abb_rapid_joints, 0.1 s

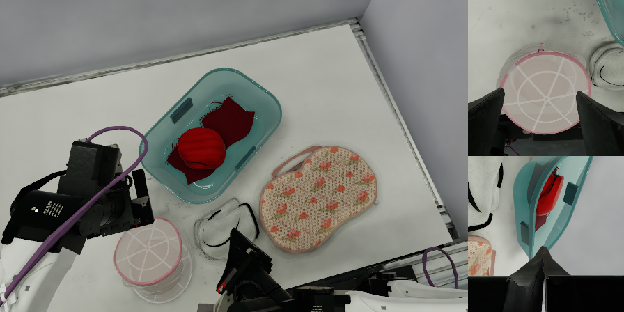R joints 79 76 45 -15 37 -67, 189 -17 164, 71 42 -57, 39 44 81, 0. L joints -25 90 80 -66 -3 -23, 273 182 166, 25 -4 -97, 0 -100 4, 79. Camera 141 -3 792, 32 -8 -94, -25 -97 0
T_ROB_R: MoveAbsJ [79.4,75.5,44.9,-15.4,37.5,-67.4], vmax, fine, tool0;
T_ROB_R: g_MoveTo 0.0;
T_ROB_L: MoveAbsJ [-24.6,89.9,80.3,-66.1,-2.9,-23.1], vmax, fine, tool0;
T_ROB_L: g_MoveTo 79.5;

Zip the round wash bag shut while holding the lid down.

T_ROB_L: MoveAbsJ [-21.9,93.5,83.0,-70.1,1.6,-30.8], vmax, fine, tool0;
T_ROB_L: g_MoveTo 79.9;
